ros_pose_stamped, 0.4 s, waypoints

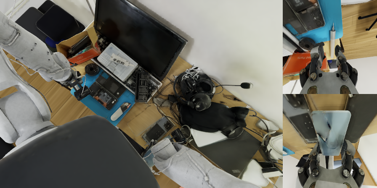R 224 -120 41, 0 0 -100, -13 -99 0, 71. L 127 403 73, 1 3 -100, -100 9 0, 32. Camera 203 -11 1010, 14 16 -98, 75 -66 0
right_pose: {position: {x: 0.2242, y: -0.1196, z: 0.0406}, orientation: {x: 0.998, y: -0.064, z: 0.000, w: 0.002}}
right_gripper: {position: 0.0708}
left_pose: {position: {x: 0.1270, y: 0.4035, z: 0.0726}, orientation: {x: -0.675, y: 0.737, z: 0.009, w: 0.013}}
left_gripper: {position: 0.0322}

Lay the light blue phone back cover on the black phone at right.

right_pose: {position: {x: 0.2257, y: -0.1690, z: 0.0394}, orientation: {x: 0.995, y: -0.098, z: 0.001, w: 0.000}}
right_gripper: {position: 0.0558}
left_pose: {position: {x: 0.1270, y: 0.4038, z: 0.0725}, orientation: {x: -0.675, y: 0.738, z: 0.010, w: 0.013}}
left_gripper: {position: 0.0319}
